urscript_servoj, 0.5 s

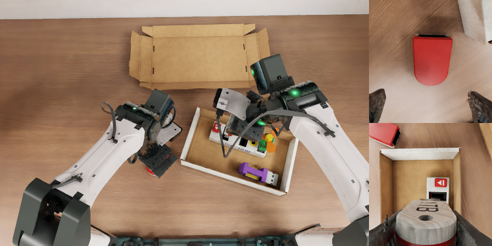R joints 19 89 76 -60 -20 -48, 301 -87 171, 14 41 -90, 94 -35 -1, 46. L joints -26 92 64 -64 1 15, 235 128 84, -6 0 -100, -67 -74 4, 88. Camera 33 30 886, 35 1 -94, -1 -100 -1
servoj([0.3340, 1.5541, 1.3195, -1.0412, -0.3443, -0.8372]) # right
rq_move(130) # right
servoj([-0.4457, 1.5977, 1.1098, -1.1110, 0.0252, 0.2680]) # left
rq_move(19) # left

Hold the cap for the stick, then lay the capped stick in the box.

servoj([0.3336, 1.5566, 1.3161, -1.0421, -0.3439, -0.8373]) # right
rq_move(160) # right
servoj([-0.4634, 1.5914, 1.0785, -1.0550, 0.0032, 0.2577]) # left
rq_move(18) # left
